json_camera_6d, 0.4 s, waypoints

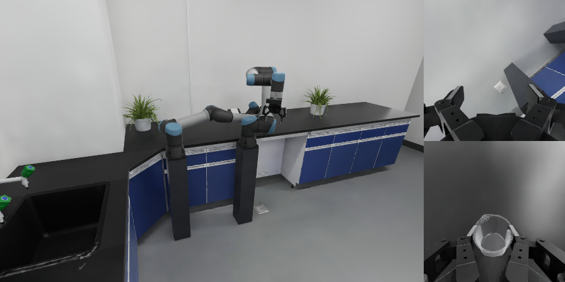R 558 -193 2234, 61 51 61, 51 33 -79, 42. L 397 -128 1417, -1 92 38, -91 -17 38, 85. Camera 757, 0 -92 -39
{"right": {"position": [0.558, -0.193, 2.234], "rotation": [0.609, -0.791, 0.056, 0.508, 0.335, -0.793], "gripper": 0.042}, "left": {"position": [0.397, -0.128, 1.417], "rotation": [-0.413, 0.344, -0.843, -0.911, -0.167, 0.377], "gripper": 0.085}}

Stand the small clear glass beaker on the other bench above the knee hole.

{"right": {"position": [0.558, -0.189, 2.236], "rotation": [0.608, -0.792, 0.056, 0.509, 0.335, -0.793], "gripper": 0.002}, "left": {"position": [0.397, -0.128, 1.417], "rotation": [-0.413, 0.345, -0.843, -0.911, -0.167, 0.377], "gripper": 0.085}}
